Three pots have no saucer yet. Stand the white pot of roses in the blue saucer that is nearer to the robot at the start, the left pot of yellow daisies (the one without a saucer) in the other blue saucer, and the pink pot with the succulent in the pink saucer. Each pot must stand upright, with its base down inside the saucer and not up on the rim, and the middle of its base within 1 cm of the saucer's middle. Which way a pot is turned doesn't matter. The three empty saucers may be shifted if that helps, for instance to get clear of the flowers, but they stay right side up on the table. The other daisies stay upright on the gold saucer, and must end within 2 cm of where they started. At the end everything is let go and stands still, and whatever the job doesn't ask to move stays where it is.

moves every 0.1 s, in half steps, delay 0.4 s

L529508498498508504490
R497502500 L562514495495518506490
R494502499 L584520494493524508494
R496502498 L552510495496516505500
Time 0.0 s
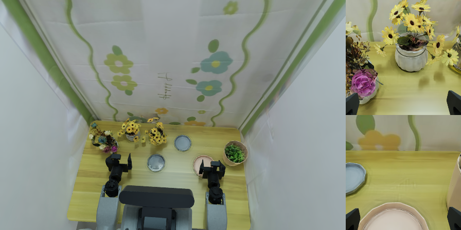C561 R557797342505539592600500495089e542783184 L433793351505537593600502494089e430783192

R497502500 L544508499498516507491
R497502500 L560514499497520510491
L578518500497524510494
L553512500498516504500
L545510503498514507490
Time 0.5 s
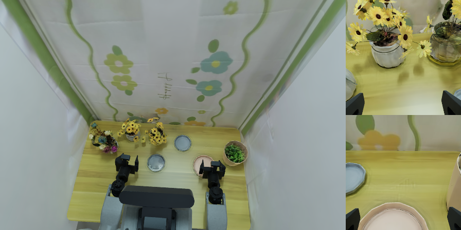C561 R557796342505539592600500495089e542783184 L444796350513541590598506483077e427783193

L558514503497518510490
L579518505499522511495
L551510504501516504500
L545512506499514506491
L556516507499516508491
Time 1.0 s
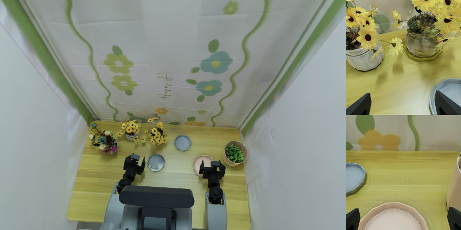C561 R557796342505539592600500495089e542783184 L458800350522544587595512470062e423784197

L577522509499520508494
L553508507501516504500
L544508512502512506490
L555514513500516507490
L577524512497520510495
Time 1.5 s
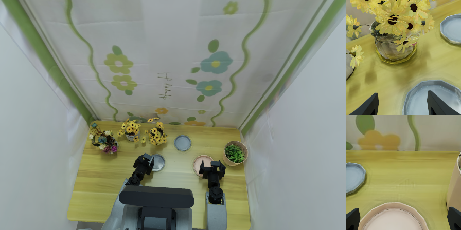C561 R557796342505539592600500495089e542783184 L473804351531547582588517456050e420787204

L551508511499514506500
L543504517502510506491
L553512520500514507491
L573524517499518508494
L551512511500512503500
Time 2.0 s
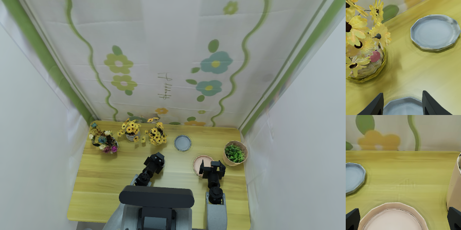C561 R557796342505539592600500495089e542783184 L488808354540549577581521445039e420789214

L543504520501510504492
L554510521500512507492
L573522520499516508495
L552506515500512503500
L547504519501510504500
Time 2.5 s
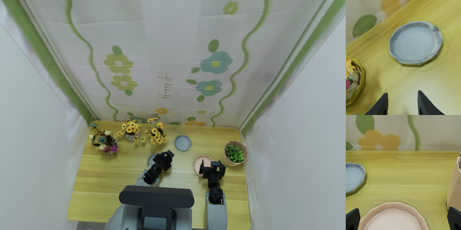C561 R557796342505539592600500495089e542783184 L500811358544551574574525438028e422791224

L555510523500512507500
L566522520499514508500
L551506517500510503500e530502535
L538500516501508504500e528500527
L537504512500508503500
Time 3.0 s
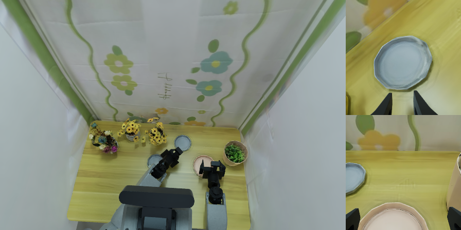C561 R557796342505539592600500495089e542783184 L512814363548554569567529432022e427792235

L534512512500508503500
L530508507500506503500
L524502509
L522502506500504503500
L521504501
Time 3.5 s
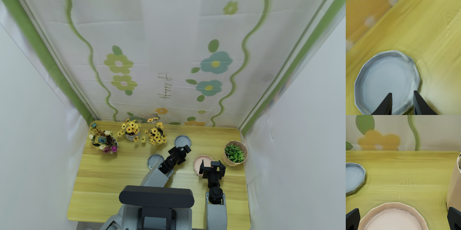C561 R557796342505539592600500495089e542783184 L523816367550557566561531427022e433792243

L518506501500506503500
L516506501
L517506502
L512502499
L509500496
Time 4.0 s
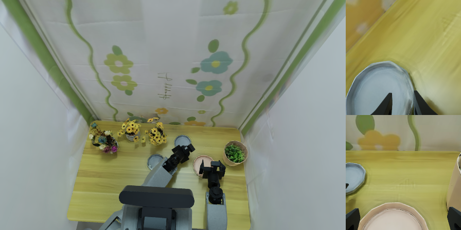C561 R557796342505539592600500495089e542783184 L528817369550558564558532425022e435792247

L504502495
L504502495
L504500495
L502502496
hold
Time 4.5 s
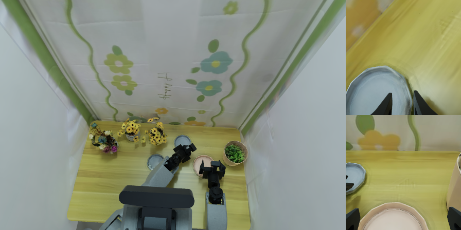C561 R557796342505539592600500495089e542783184 L530818370551558564557533425022e437792249

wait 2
L500512503500504500500
L498520504
L494526505
L492520506
L494514505
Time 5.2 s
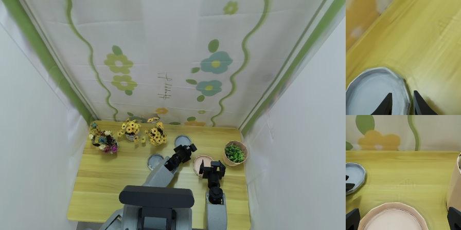C561 R557796342505539592600500495089e542783184 L531818369552558563556533424022e437792249

L495514506
L495514506
L495516506
L495512506
L495506506500500500478
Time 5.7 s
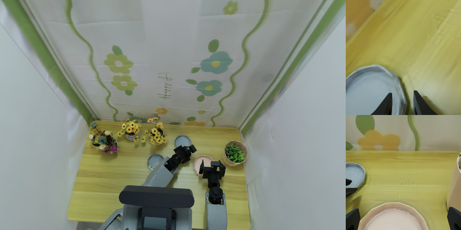C561 R557796342505539592600500495089e542783184 L531822370553558562555533423022e436792249

L495500506500500500478
L496498505500500500491
L495502504
L497502502
hold
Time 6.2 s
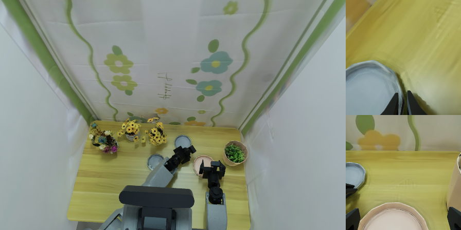C561 R557796342505539592600500495089e542783184 L531825370553558562554533423006e436792249

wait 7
L498480494
L496460488
L496446485
L498444484
L490460460499506498497
L481476439500510500497
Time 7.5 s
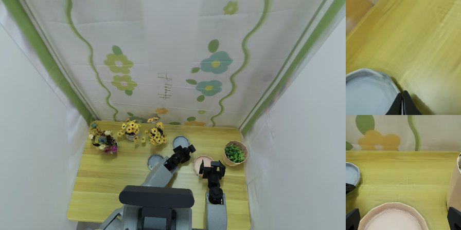C561 R557796342505539592600500495089e542783184 L530824370552559562554533423003e435792250

L479496443500508500497
L472508441498506501497
L462506441
L465496441502504499497e462498441
L456504443e463496435
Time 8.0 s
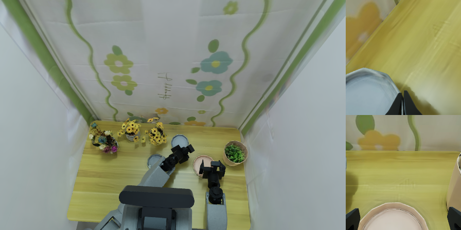C561 R557796342505539592600500495089e542783184 L526812365555557561553533422003e429792247

L444506447500498500497
L450502450
L445504454498494501497
L440502458500492500497
L443496465500490500497
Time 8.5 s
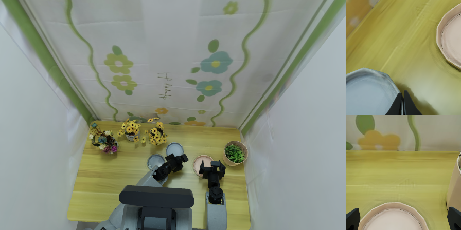C561 R557796342505539592600500495089e542783184 L517813352556558559551533420003e419791235

L442504461500490500497
L438502462499488498497
L440500465499488498497
L442502464500486500497e491480432
L439502466500484500497e497478427
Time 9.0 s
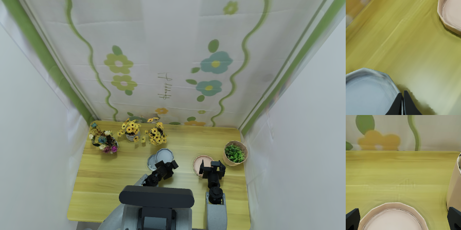C561 R557796342505539592600500495089e542783184 L503813343552558563555533424003e410789221

L442502467500484500497
L446502463499484498497
L442498467499482498497
L443498471499482498497
L444508467499482498497
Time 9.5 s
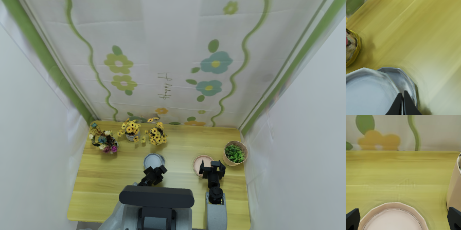C561 R557796342505539592600500495089e542783184 L486814337543558569565533432003e406784206

L443514465499480498497
L446514466499480498497
L453526465499482498497
L453534468500482497497
L455538471499482498497
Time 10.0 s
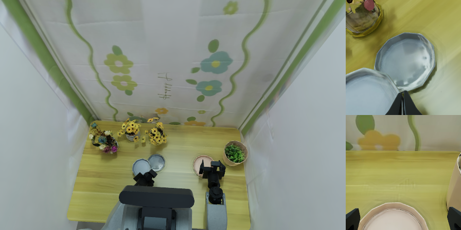C561 R557796342505539592600500495089e542783184 L470814331531558575575534443003e406779193

L452534466497478500497
L454520467499478498497
L460514470499480498497
L477514477499490498498
L489514486
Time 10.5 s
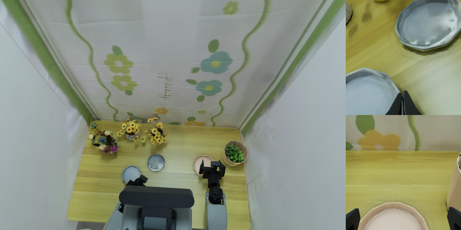C561 R557796342505539592600500495089e542783184 L457821325519558579583534456003e410773180

L495508494502500499517
L496504498500500500517
L499502498500500500514
hold
hold
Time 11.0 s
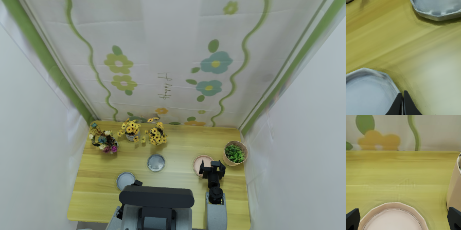C561 R557796342505539592600500495089e542783184 L450825319511559580588532465004e414769173

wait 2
L512472496
L520444493
L515450496e489494496
L509478496e489496499
L499504496
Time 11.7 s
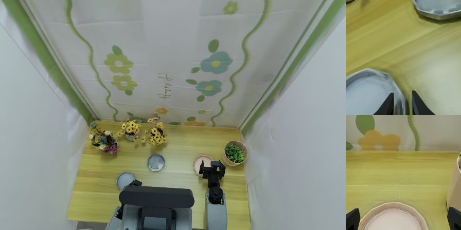C561 R557796342505539592600500495089e542783184 L449825319510559580588532465018e414769173

L500504497
hold
hold
hold
hold
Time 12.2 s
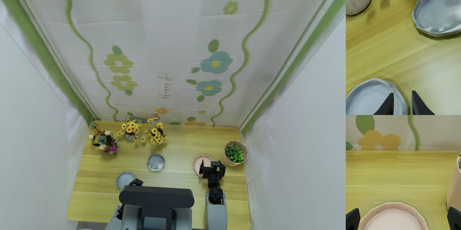C561 R557796342505539592600500495089e543783185 L452817319511558581588533465018e412769173

R524472525496496495476
R548444549494492489476
R567434565495492484460
R562444561495492484475
R545470546493494488486
R534484532494496492500
R529498525492498493492
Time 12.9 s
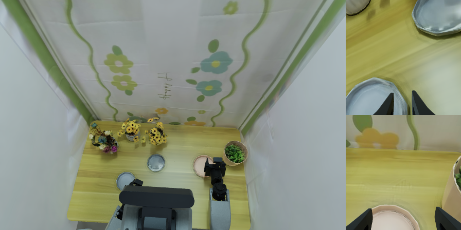C561 R563792347503543590600497498058e548785190 L451818319511558581588533465018e412769173

R523510520491500494492
R520514520491502494495
R517510515492500496500
R513508513492500496500e526500521
R514506512495500496500
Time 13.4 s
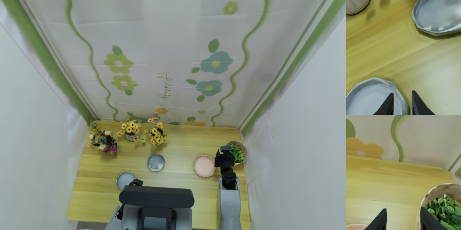C561 R572787356504548588599488502031e561788203 L451818319511558581588533465018e412769173

R513506513495500496500
R511506511495500496500
R510506510495500496500
R506502508
R504502505
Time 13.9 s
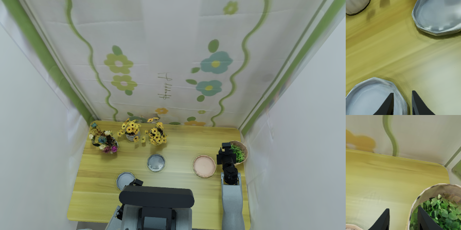C561 R576790359506553584599486502029e566788208 L451818319511558581588533465018e412769173

hold
hold
hold
hold
R503514500
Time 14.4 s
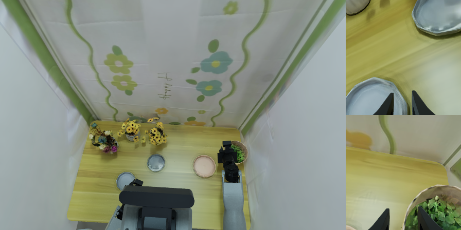C561 R578791360507556583599484503029e568788210 L451818319511558581588533465018e412769173

R504526499
R504524499
R503522498497502500500
R502520499
R502520499
R502512499
R503512498
R502516496e508496491
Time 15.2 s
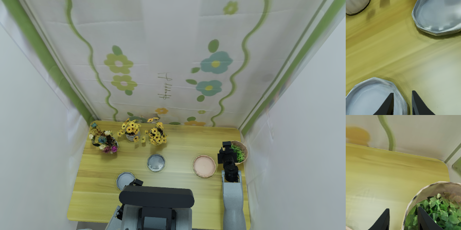C561 R578795361507556582599484503029e568788210 L451818319511558581588533465018e412769173

R502520496e508496491
R499518496
R503510498
R502504499
R500502497500500500471
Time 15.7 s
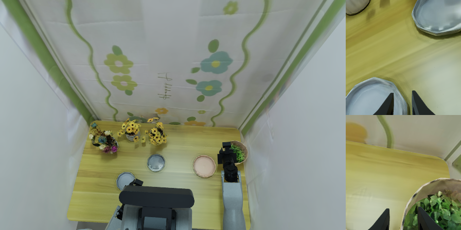C561 R579798361508556582599484502029e568788210 L451818319511558581588533465018e412769173

R500502497500500500471
R503502498500500500485
R503502498500500500494
R500502497500500500494
R500502497500500500494
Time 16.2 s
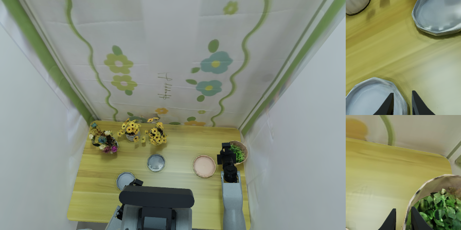C561 R579799361507557582599484502011e569788209 L451818319511558581588533465018e412769173

hold
hold
hold
hold
R498476501
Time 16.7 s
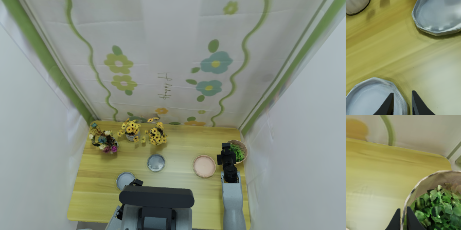C561 R579799361507556582599484502007e569787209 L451818319511558581588533465018e412769173

R500452503
R501438504
R503430510507500500494
R492444499507498500494
R478462484504496499494
R460482465503494500494
R451494449502492499494e506484442
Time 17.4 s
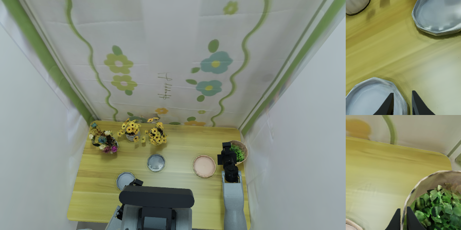C561 R578795359506559581599485503007e570787209 L451818319511558581588533465018e412769173

R462498461502494499494e509486453
R462494464502494499494
R459488463505494496494
R457484467506492498494
R446494469503490500494
